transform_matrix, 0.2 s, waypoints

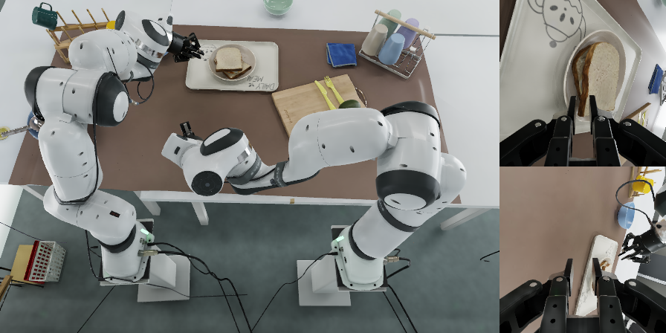R 257 176 198, 73 31 -61, 56 25 79, 24. L 673 188 108, 32 -60 -73, 29 -67 68, 17. Camera -289 -27 1125, 43 1 -90, 3 -100 1
right matrix: -0.396 0.562 0.726 0.257 0.918 0.246 0.311 0.176 -0.003 0.789 -0.614 0.198; gripper: 0.024
left matrix: 0.901 0.294 0.320 0.673 0.433 -0.671 -0.602 0.188 0.038 0.681 -0.732 0.108; gripper: 0.017

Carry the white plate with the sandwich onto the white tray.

right matrix: -0.397 0.563 0.725 0.257 0.918 0.245 0.312 0.176 -0.002 0.789 -0.614 0.198
left matrix: 0.905 0.323 0.277 0.645 0.425 -0.682 -0.595 0.202 -0.004 0.657 -0.754 0.115
